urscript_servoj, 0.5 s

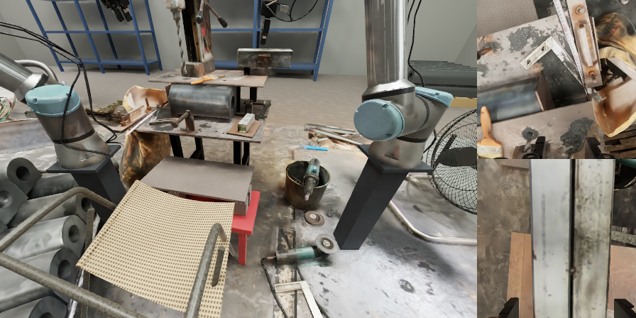R joints 114 -65 63 -91 -83 -62, 567 -122 309, 1 14 -99, -100 8 0, 88. L joints 41 -127 109 -93 -82 -20, 326 428 413, 33 -17 -93, 46 89 0, 40. Camera -560 -1 379, 82 0 -57, 0 -100 0
servoj([1.9819, -1.1328, 1.0916, -1.5943, -1.4520, -1.0798]) # right
rq_move(0) # right
servoj([0.7218, -2.2136, 1.9042, -1.6179, -1.4396, -0.3463]) # left
rq_move(138) # left

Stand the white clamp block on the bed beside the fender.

servoj([1.9894, -1.1393, 1.1944, -1.6918, -1.4525, -1.0722]) # right
rq_move(139) # left
